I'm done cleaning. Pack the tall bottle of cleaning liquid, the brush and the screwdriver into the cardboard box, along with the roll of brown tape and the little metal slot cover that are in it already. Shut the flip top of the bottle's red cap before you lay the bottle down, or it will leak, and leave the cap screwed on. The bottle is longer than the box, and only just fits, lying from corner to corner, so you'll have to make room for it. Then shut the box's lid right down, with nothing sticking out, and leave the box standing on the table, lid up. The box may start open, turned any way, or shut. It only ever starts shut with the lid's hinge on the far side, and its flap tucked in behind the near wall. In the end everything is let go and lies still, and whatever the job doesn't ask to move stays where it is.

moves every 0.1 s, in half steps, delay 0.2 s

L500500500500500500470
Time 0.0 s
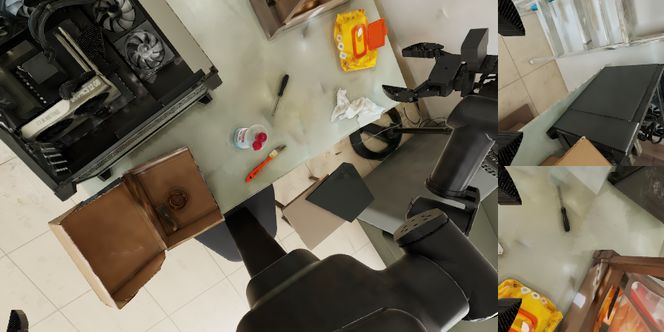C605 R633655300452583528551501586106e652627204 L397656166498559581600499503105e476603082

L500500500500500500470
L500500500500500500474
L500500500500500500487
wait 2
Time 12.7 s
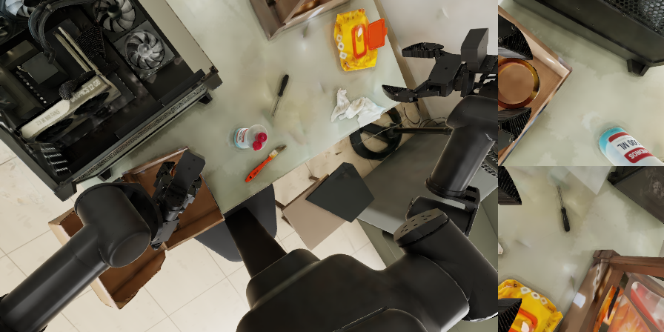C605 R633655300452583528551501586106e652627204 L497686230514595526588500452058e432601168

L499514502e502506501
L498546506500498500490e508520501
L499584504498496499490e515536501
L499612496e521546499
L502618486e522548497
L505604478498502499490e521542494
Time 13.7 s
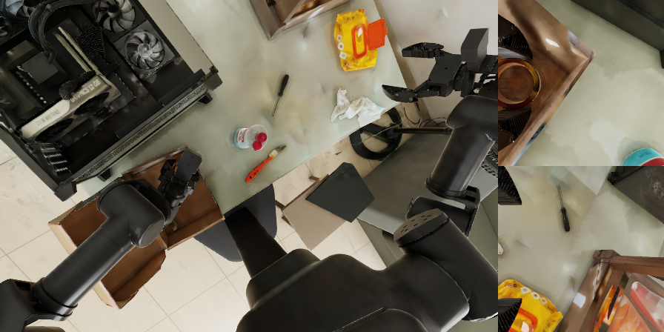C605 R633655300452583528551501586106e652627204 L497714229514595526588500453058e437611167

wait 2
L502506501
L502512501
L503510499500502500514
L501504496499502502509
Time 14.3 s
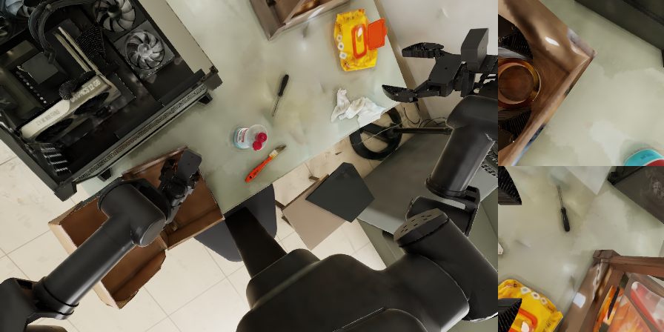C605 R633655300452583528551501586106e652627204 L497715230514595527588500453058e437612167

L501500498500500500506
hold
hold
hold
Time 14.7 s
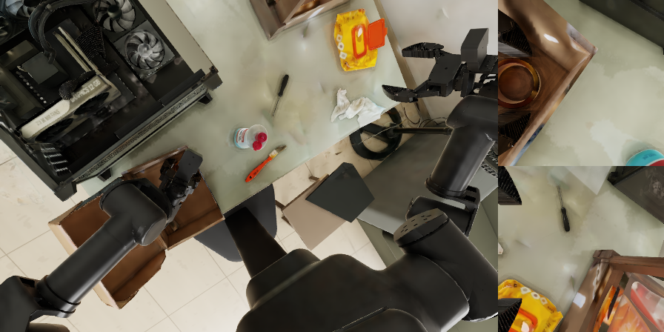C605 R633655300452583528551501586106e652627204 L497716230514595527588500453066e437612167

L501460498
L501420498
L499398510502500501476
L497398510502500501476
L498398508502500501481
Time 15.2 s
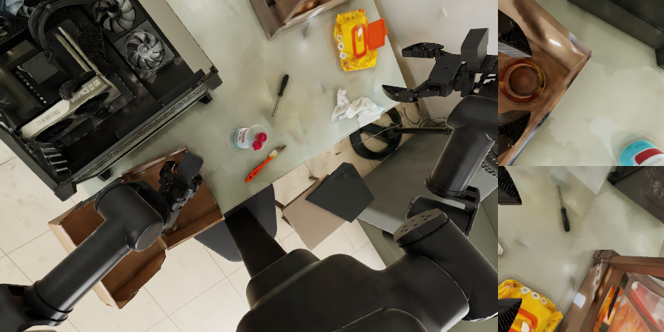C605 R633655300452583528551501586106e652627204 L497704229514596525588499453061e435607167

L498398508502500501493
L499438510
L497478510
hold
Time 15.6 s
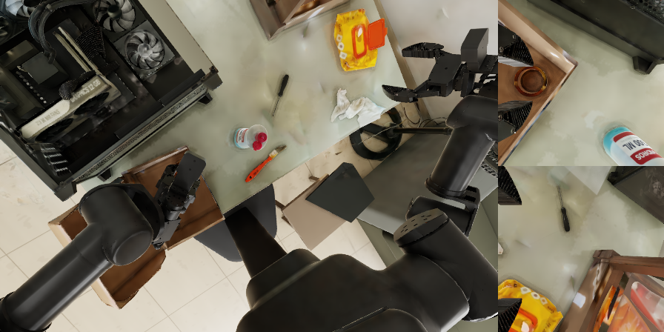C605 R633655300452583528551501586106e652627204 L497686230514596526588500453042e432601167

hold
hold
R500500500500500500460
R500500500500500500460
R500500500500500500460
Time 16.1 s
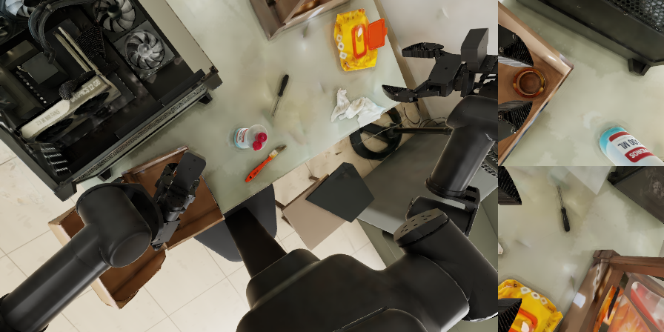C605 R633655300452583528551501586094e652627204 L497686230514596526588500453042e432600167

R500500500500500500460
R500500500500500500473
R500500500500500500482
R500500500500500500492
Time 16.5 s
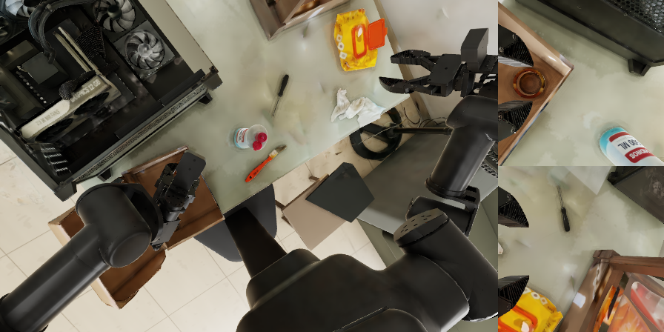C605 R633655300452583528551501586050e652627204 L497686230514596526588500453042e432600167

hold
hold
hold
hold
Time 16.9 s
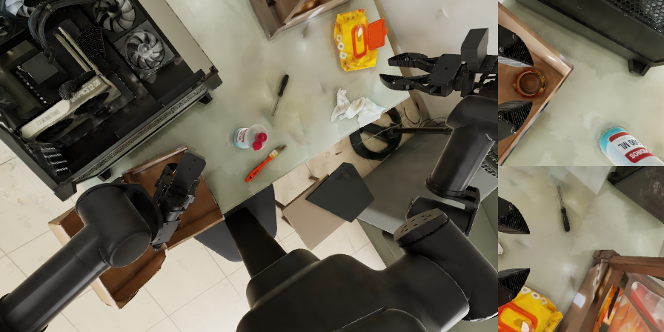C605 R633655300452583528551501586042e652627204 L497686230514596526588500453042e432600167

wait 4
R501506498e500500500
R500520494498498493500e497502495
R496542486494494485500e495504490
R490562478492490479500e492506485
R489578469492486474500e490510478
R486590460491482470500e488510473
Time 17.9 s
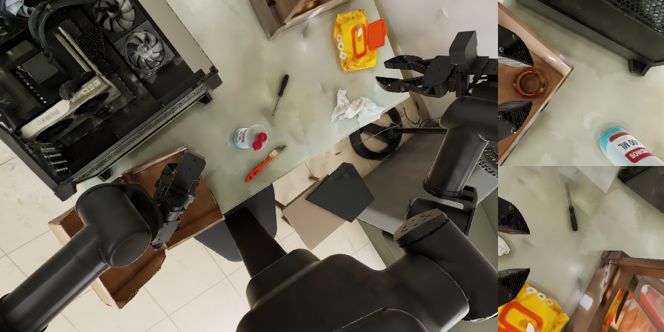C605 R634662298459588524549498587042e651628202 L497686230514596526588500453042e432600167

R480596451490478467500e485510468
R471600440490474465500e485512463
R465600434491468463500e482510458
R457596425493464464500e481510456
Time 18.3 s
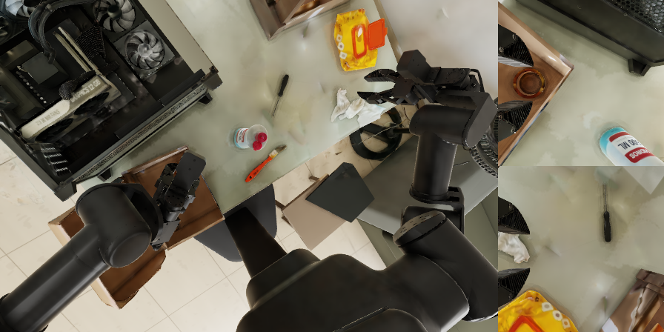C605 R632681290480597515535493593042e649630197 L497686230514596526588500453042e432600167

R448588422494460467500e479508453
R437578416493456468500e478506451
R429568416497454472500e478504451
R419556413499452477500e477502446
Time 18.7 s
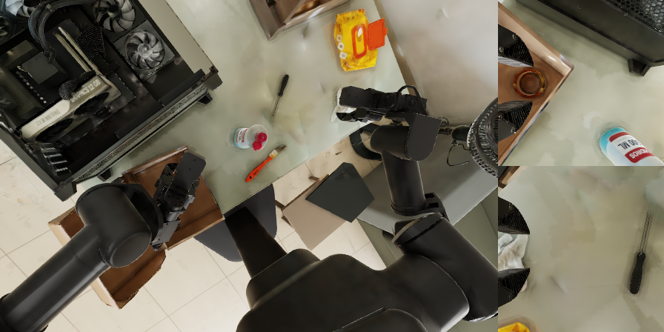C605 R624698276504599510506490599042e645632188 L497686230514596526588500453042e432600167

R411546410500452481500e477498446
R406532413501454484500e477496448
R403520416502454488500e476496452
R399510421502456492500e478494453
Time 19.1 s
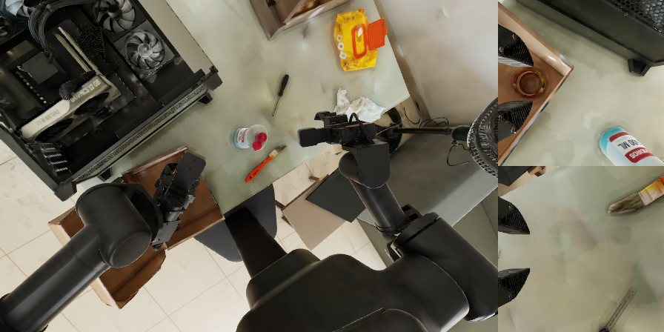C605 R608706260517597515472490595042e640632178 L497686230514596526588500453042e432600167

R404500427504460493500e478492457
R408494432505466497500e481490460
R417488437504470499500e483490463
R431486448504474499500e485490468
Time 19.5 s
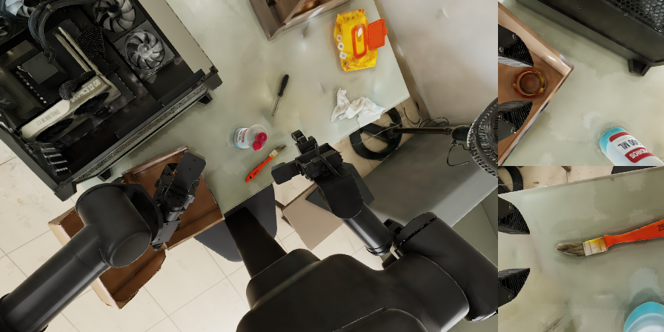C605 R590707247517595525446488583042e636631170 L497686230514596526588500453042e432600167

R442486458504480501500e487492475
R457488469502486501500e491494482
R473492481502492501500e495496490
R489496490e497498495
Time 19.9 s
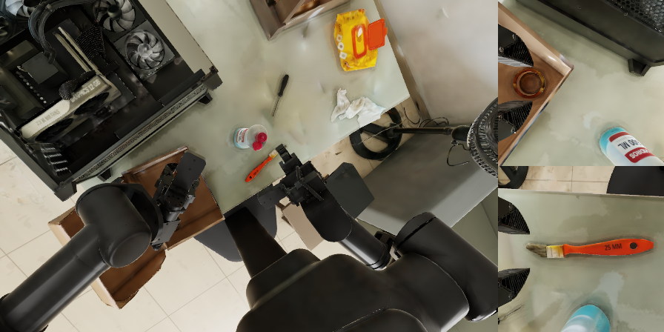C605 R578704239514594530433486573042e634629165 L497686230514596526588500453042e432600167

R497500495
hold
hold
hold
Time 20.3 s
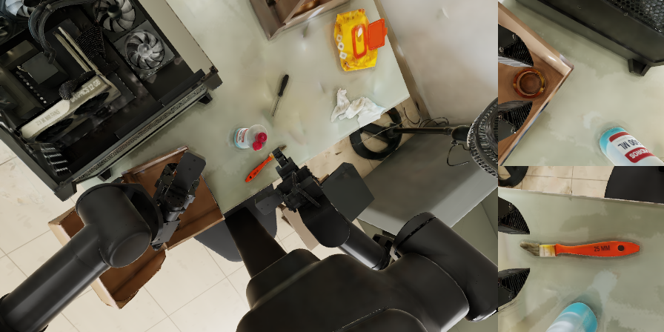C605 R577703238513594531433486573042e633629165 L497686230514596526588500453042e432600167

R497524503500498500500e498506508
R493570508500496500500e493518521
R497584510e490522524
R502548507e495512515
R501512504
hold
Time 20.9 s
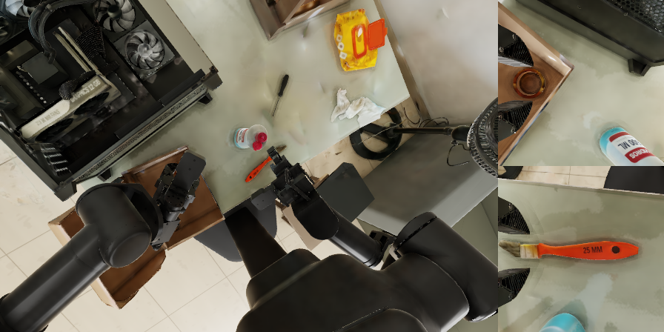C605 R577715239513594531432486572042e632631167 L497686230514596526588500453042e432600167

hold
hold
R502504501
R500506500
R499506502e523506533
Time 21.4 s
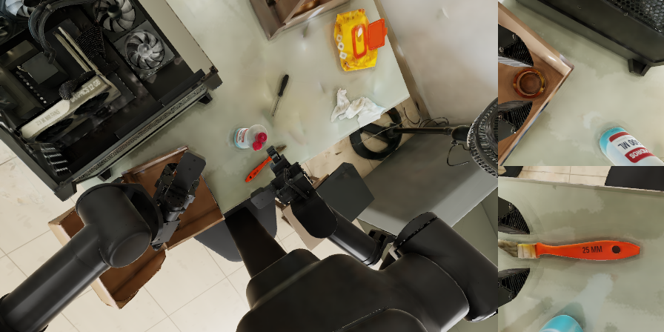C605 R577715239512594531432486571042e633632168 L497686230514596526588500453042e432600167

R499506502e526508542
R497504501
R496506499
R500506500
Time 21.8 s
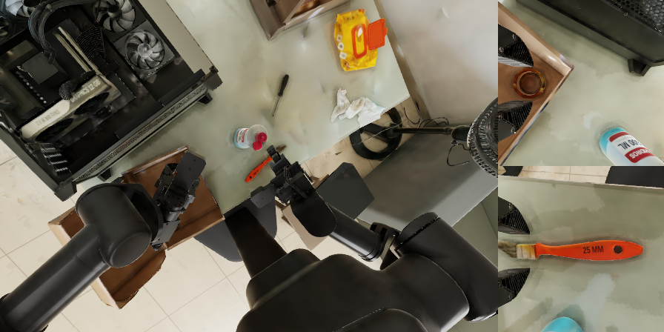C605 R577717240513594531432485572042e635633172 L497686230514596526588500453042e432600167

R500506500e515504526
R500500500
R500500500500500500500
hold
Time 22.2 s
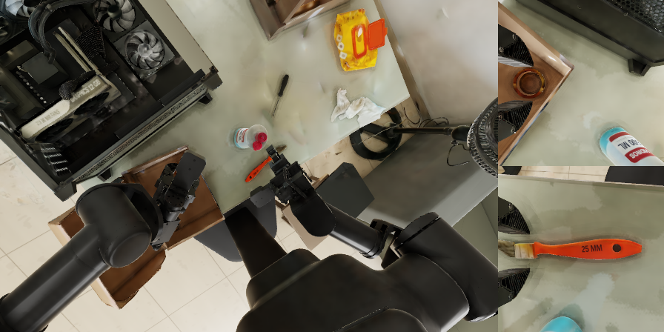C605 R577717240512594531432485572042e636633175 L497686230514596526588500453042e432600167

hold
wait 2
R499502497
R499502497500500500460
R501502498500500500460e504502508
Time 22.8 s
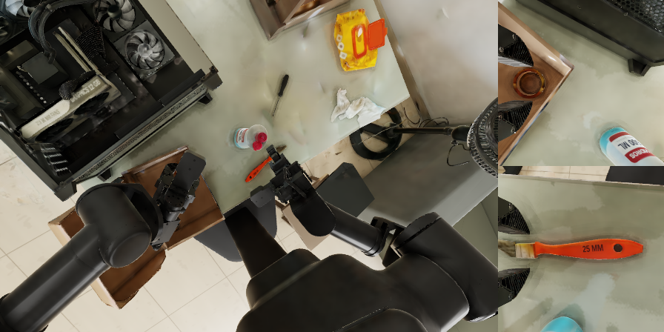C605 R577717240513594531432485572042e637633176 L497686230514596526588500453042e432600167

R501502498500500500468e505500510
R499500502500500500482
R500500500500500500482
R500500500500500500482
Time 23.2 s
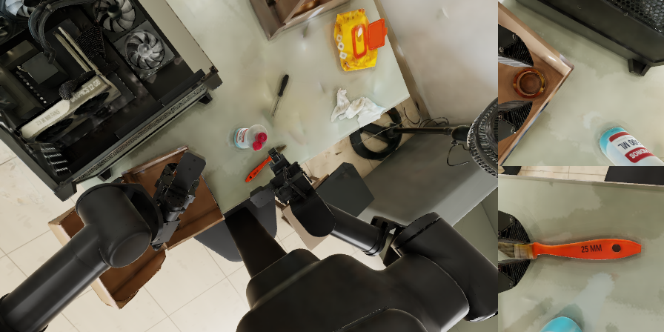C605 R577717240512594531432485572019e638633176 L497686230514596526588500453042e432600167

R500468500
R499436497
R496416501
R496416499
R496448501
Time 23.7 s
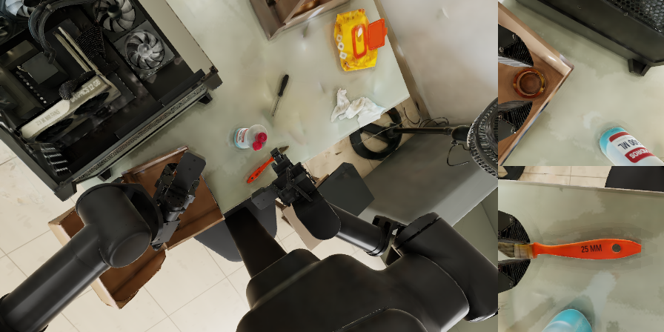C605 R577707239513594531433486572019e639632177 L497686230514596526588500453042e432600167

R496480501
hold
hold
hold
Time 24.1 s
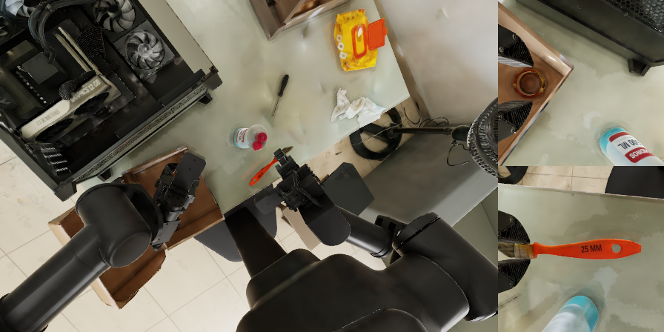C605 R576701239512594531432485572019e640631177 L497686230514596526588500453042e431599166

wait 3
L497480482498516493500
L495460463494530487500
L481440460494532485500
L478432459494532485500
L457422457497528491500
L445414457496522494500
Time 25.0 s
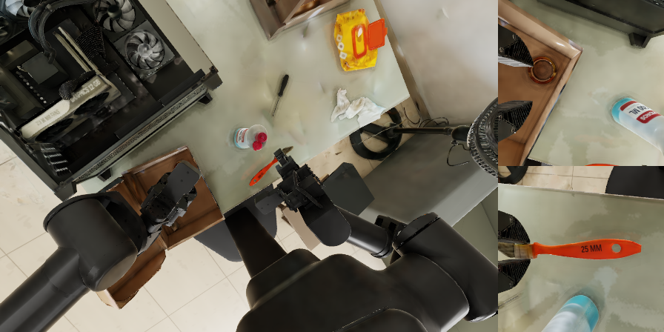C605 R576701239512594531432485572019e641631177 L494674219531594514573486433042e427590157

L434412464499512497500
L428412475504506501500
L423416477507498504500
L420416480508494507500
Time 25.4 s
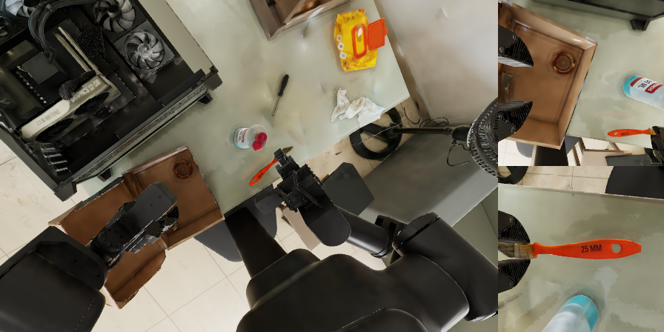C605 R576701239512594531432485572019e641631177 L483659211535593509566482427042e425581144

L415420483511490510500
L410424485513486511500
L421442485511484510500
L432456488512486508500
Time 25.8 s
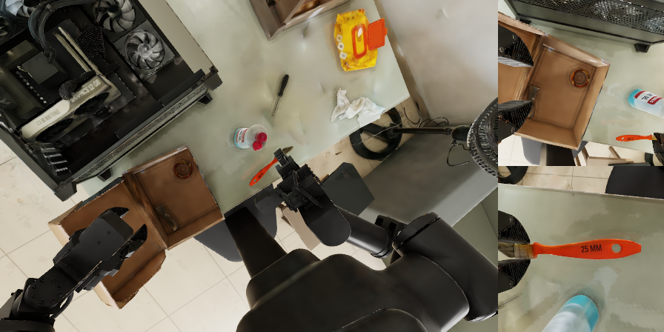C605 R576701239512594531432485572019e641631177 L466643207529594517572490431042e428574126

L439462487510488508500
L461476491504492506500
L459482491504492506500
L442482483504488506500
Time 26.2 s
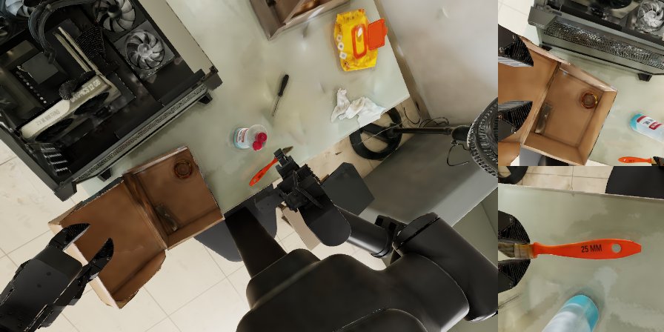C605 R576701239512594531432485572019e641631177 L454636204521594525578499437042e434572112

L431480480504486506500
L456488488503490503500
L457502482502492501500
L446510472500490500500
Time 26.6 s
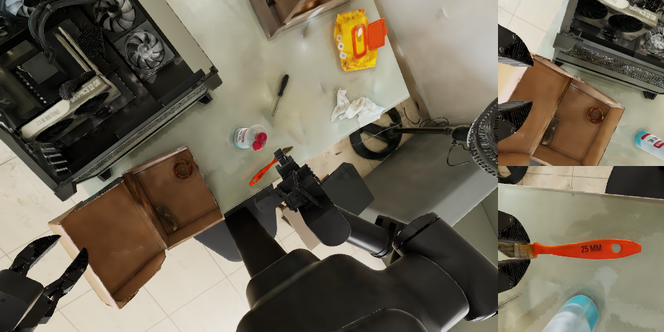C605 R576701239512594531432485572019e641631177 L444633201516594529582503443042e437572106

L438514463497486501500
L460510474497492501500
L471514478496494499500
L473518479497496497500
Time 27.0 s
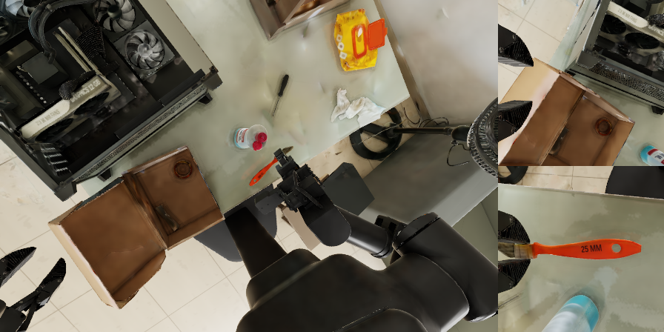C605 R576701239512594531432485572019e641631177 L433634196513595529586504448042e441571100

L473518479497496497500
L479516481496496499500
L484514484
L487510487496498499500
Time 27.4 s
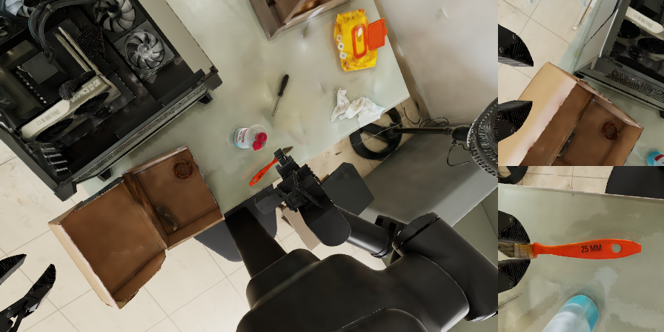C605 R576701239512594531432485572019e641631177 L429637192514595528587502450042e443571098

L489508490
L490506492498498499500
L492506493
L490508492498498499500
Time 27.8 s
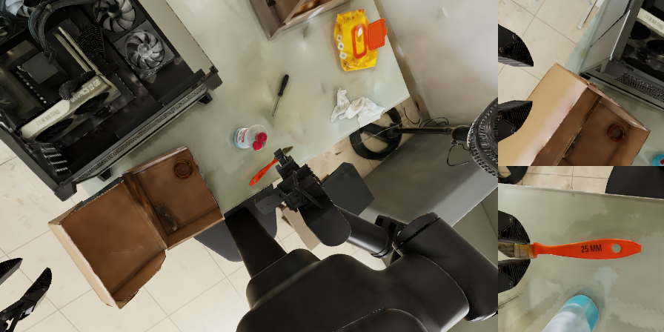C605 R576701239512594531432485572019e641631177 L427639191514595527587501451042e444571097

L490508491
L494506494
L497502497
hold
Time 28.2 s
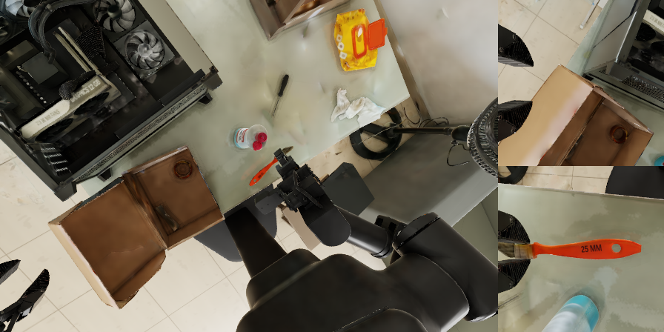C605 R576701239512594531432485572019e641631177 L426640189514596526588501452042e444570097

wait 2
R486518479490492499490e498508514
R463546440474478496490e494520538
R458552434472474495490e491524546
R477528467486486498490e493514527
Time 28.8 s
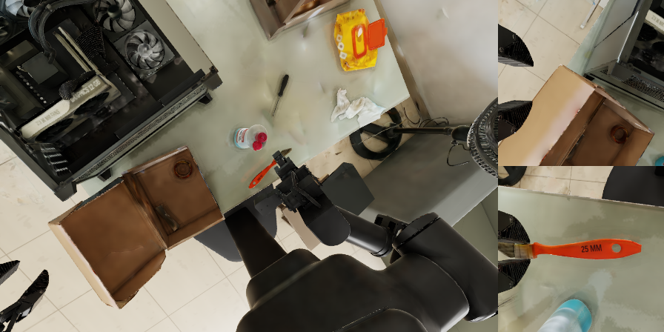C605 R573705233512597523428492569019e640632179 L425640189514596526588500452042e444570097

R493506496
hold
hold
hold
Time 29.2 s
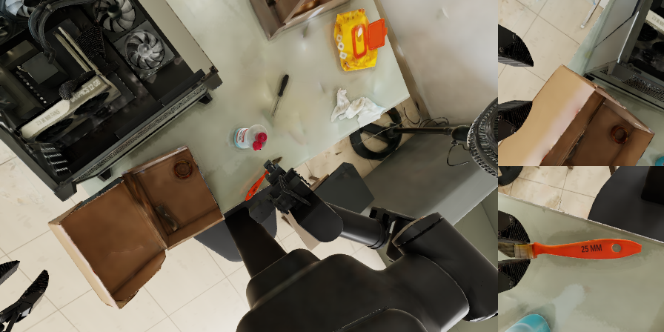C605 R571708229512598518424497565019e640634183 L425640189514596526588500452042e444570097

R492500499499498502490e498502506
R478498495496494505490e500506519
R459496491491490510490e500510538
R446490486487484515490e500514557
R439484482482480515490e501512574
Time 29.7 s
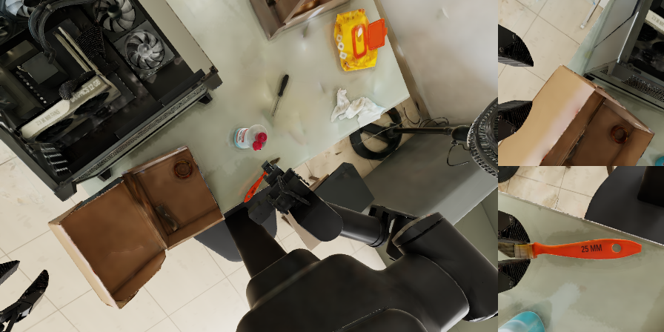C605 R565708227506599513421497561019e640636190 L425640189514596526588500452042e444570097

R441480474479476514490e501510587
R449476471477474512490e501506595
R467476466476472509490e502496597
R484476465475472505490e502488597
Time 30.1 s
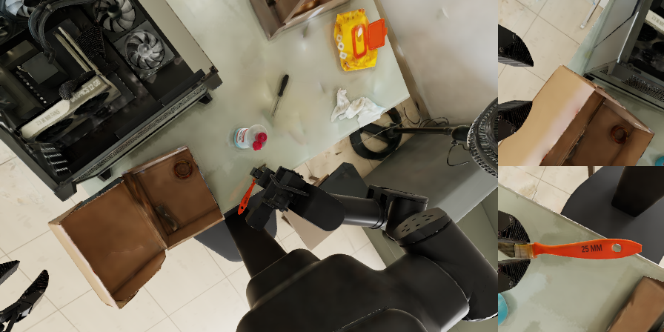C605 R556705220497600497413499549019e640637203 L425640189514596526588500452042e444570097

R504476468477472499490e501482595
R520476471477474493490e500478590
R531476474478478489490e501474582
R535478482483482488490e501472570
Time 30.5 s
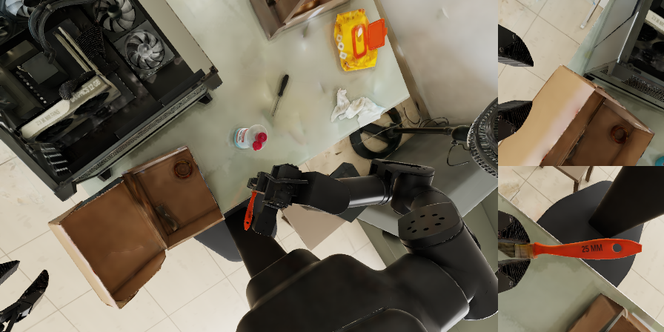C605 R556701211501597477405508531019e641634221 L425640189514596526588500452042e444570097

R536480486487486489490e504472554
R530484491490490492490e504478539
R518490497493496496490e503486524
R506496502e501494511
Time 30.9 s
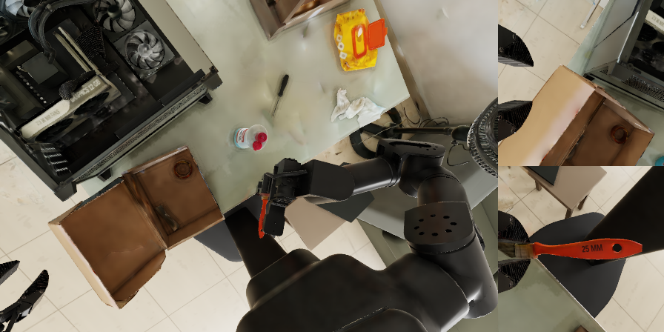C605 R564697207511594466404518519019e641629232 L425640189514596526588500452042e444570097

hold
hold
hold
hold
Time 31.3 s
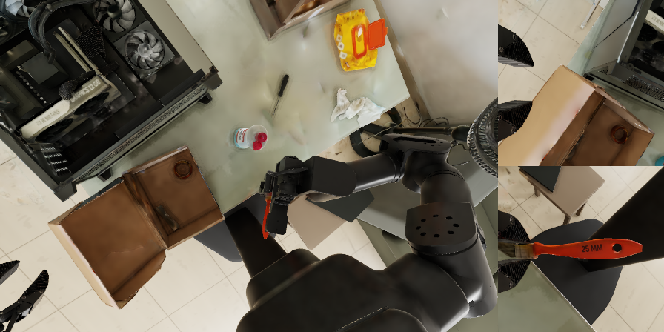C605 R564696207512593465404519519019e640629234 L425640189514596526588500452042e444570097

hold
R480498508503496505490e489506503
R429488530513490517490e463522511
R362472556525482533490e425536524
R306444574535474547490e389540537
R271410583545468555490e362534550
R263378574552464555490e344518554
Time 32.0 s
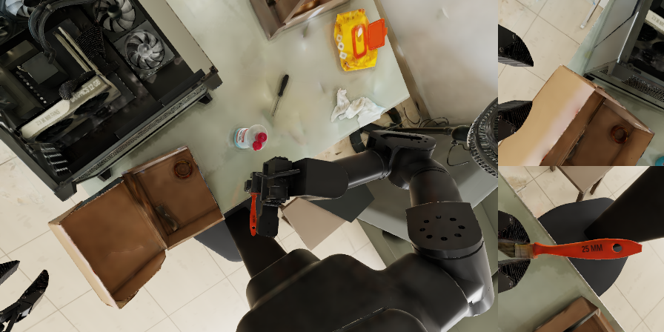C605 R541691217495598481400497509019e627633239 L425640189514596526588500452042e444570097

R278356556553464551490e342498554
R310354533548466545490e356480548
R358374517541472534490e385472536
R414418506527484521490e428478521
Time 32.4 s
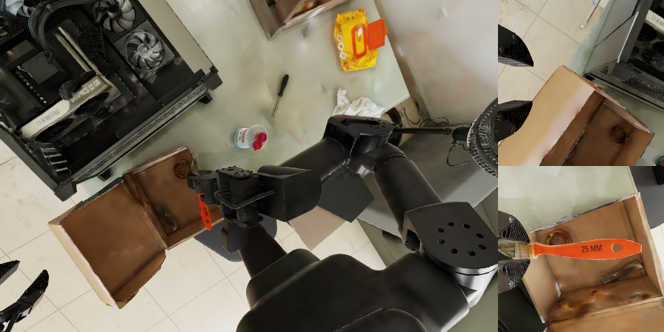C605 R497665229461592510409464478019e601635247 L425640189514596526588500452042e444570097

R466466502512494508490e468490508
R493494502
R499500502
hold
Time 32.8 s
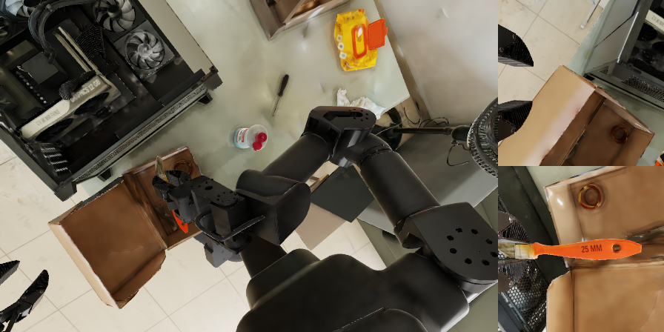C605 R486654229452586517415459467019e589632251 L425640189514596526588500452042e444570097

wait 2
R493518489499498496490e490500499
R482566465501490484490e466498495
R477620440505484472490e440494491
R485648436509482465490e428490487
R498640453513484466490e433486487
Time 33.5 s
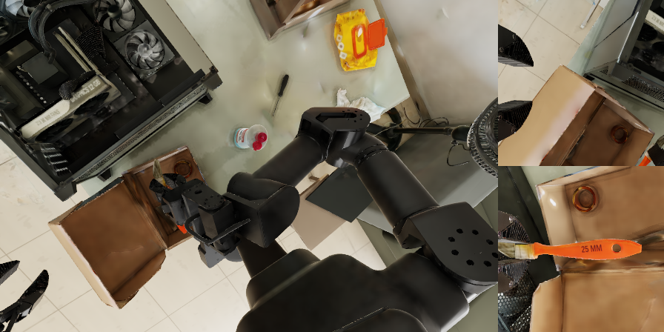C605 R483670222463591516413471460019e582631249 L425640189514596526588500452042e444570097

R503596478514488477490e454488491
R502542494508494490490e480494498
R501510498
hold
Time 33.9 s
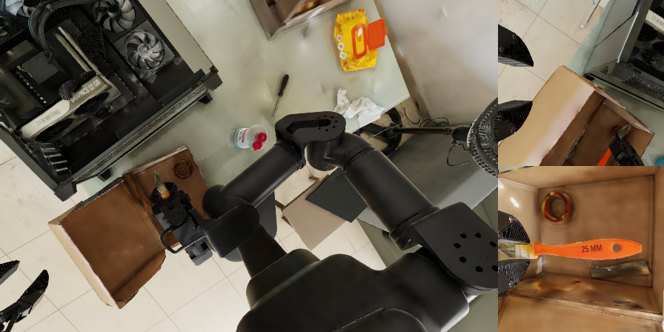C605 R483686217474594520413486452019e574630248 L425640189514596526588500452042e444570097

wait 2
R496534499e501508492
R492612499498502499490e505524472
R503676499e510536457
R520656496501500496490e510530461
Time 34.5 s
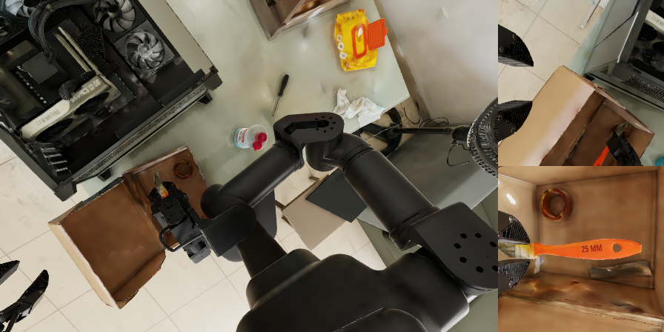C605 R481699218472594519413484453019e575632245 L425640189514596526588500452042e444570097

R520578496e506516481
R507520498
hold
hold
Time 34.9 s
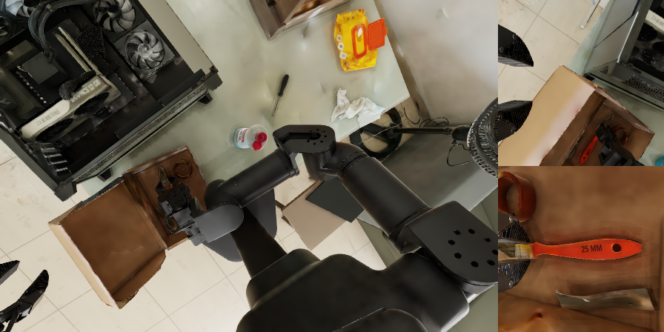C605 R483714217474594520413486452019e575635241 L425640189514596526588500452042e444570097

hold
R499506497
R499512497
R501508498500500500514
R503504499501500498512
R500500500500500500510
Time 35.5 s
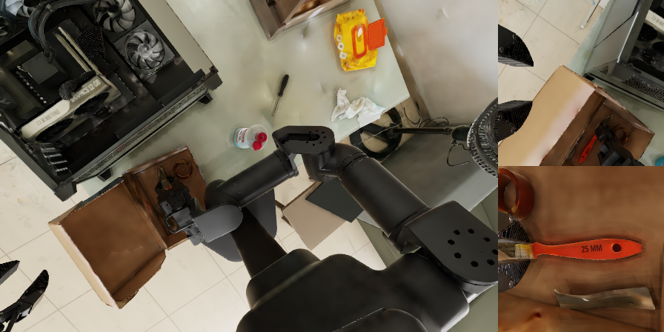C605 R483715217473594520413486452019e575635241 L425640189514596526588500452042e444570097

hold
hold
hold
hold
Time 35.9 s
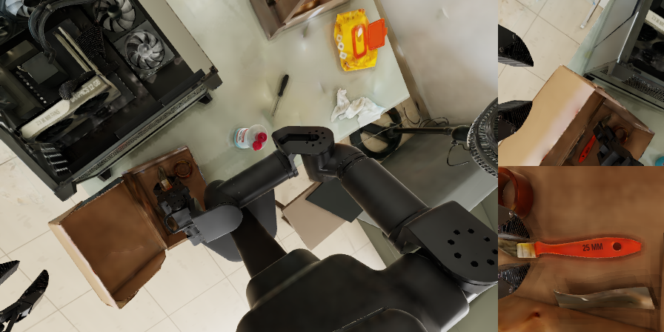C605 R483715217474594520413486452029e575634242 L425640189514596526588500452042e444570097

R502462501
R502422501
R493398502499500502513
R493398502499500502513
R495398503499500502510
R495398503
